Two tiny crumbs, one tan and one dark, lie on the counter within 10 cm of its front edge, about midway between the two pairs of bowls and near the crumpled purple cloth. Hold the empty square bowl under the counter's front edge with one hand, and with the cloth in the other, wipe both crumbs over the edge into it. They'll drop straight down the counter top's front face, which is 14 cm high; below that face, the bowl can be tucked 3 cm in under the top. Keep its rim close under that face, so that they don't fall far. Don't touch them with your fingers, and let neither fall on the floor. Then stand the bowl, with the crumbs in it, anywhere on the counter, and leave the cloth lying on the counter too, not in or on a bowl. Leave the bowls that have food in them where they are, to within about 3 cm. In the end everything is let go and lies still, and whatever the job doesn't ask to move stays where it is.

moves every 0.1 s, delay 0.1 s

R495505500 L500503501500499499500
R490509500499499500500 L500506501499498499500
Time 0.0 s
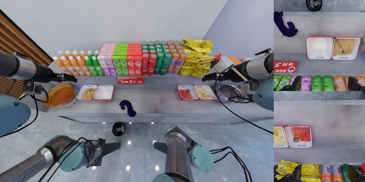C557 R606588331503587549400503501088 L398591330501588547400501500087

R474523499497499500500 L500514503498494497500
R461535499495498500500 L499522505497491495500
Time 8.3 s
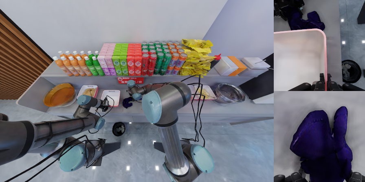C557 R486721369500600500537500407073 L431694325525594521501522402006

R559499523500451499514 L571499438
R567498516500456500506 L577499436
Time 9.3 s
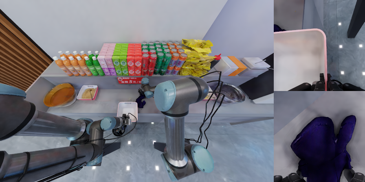C557 R520722374500600500577500436078 L483694288525594522501522402006

R508496502 L593509438
R504496502 L590516441
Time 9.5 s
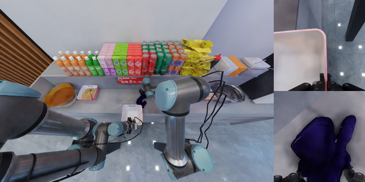C557 R521722374500600500577500437078 L494694281525594522501522402006

R502497501 L576539452
R500498501 L564559462
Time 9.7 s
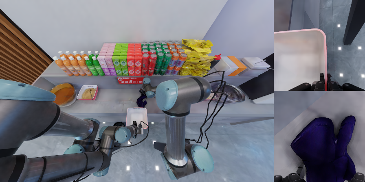C557 R522721375500600500577500437078 L505697274525594522501522403006

L548580475
L535595485
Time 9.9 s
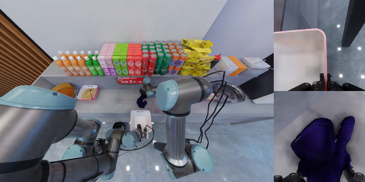C557 R522721375500600500577500437078 L512704270525594522501522403006

L526605492
L520610497
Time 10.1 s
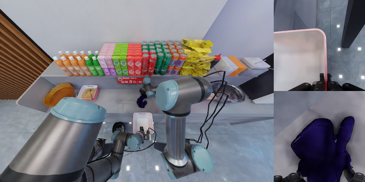C557 R522721375500600500577500437078 L517716268525594522501522403006

L517612499
L515612500
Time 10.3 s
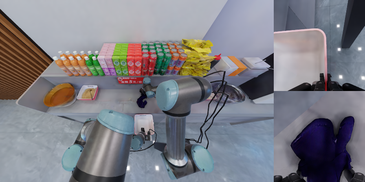C557 R522721375500600500577500436078 L519729268525594522501522403006

L513605501
L512598501
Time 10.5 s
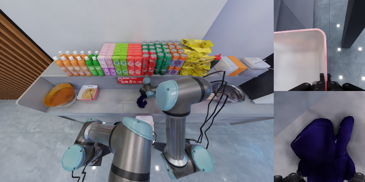C557 R522721375500600500577500436078 L521743268525594522501522403006

L508582503
L506569506
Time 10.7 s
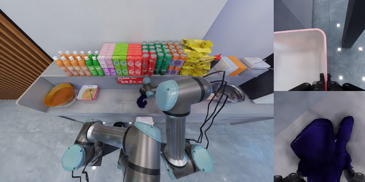C557 R522721375500600500577500436078 L523754268525594522501522403006

L499548513
L494531521
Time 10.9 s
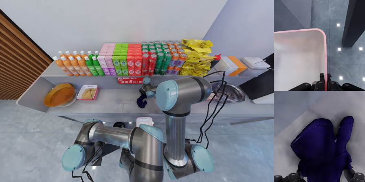C557 R522721375500600500577500437078 L523762269525594522501522403006

L489516526
L487507530
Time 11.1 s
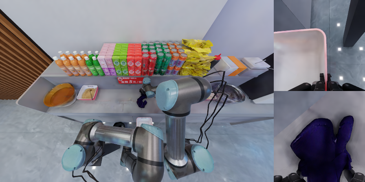C557 R522721375500600500577500437078 L523765271525594522501522403006

L487502528
L489500524
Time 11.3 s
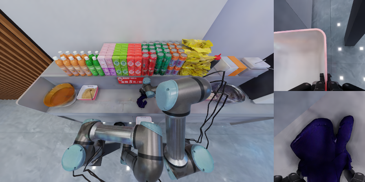C557 R522721375500600500577500437078 L521766275525594522501522403006

L492499517
L494499511
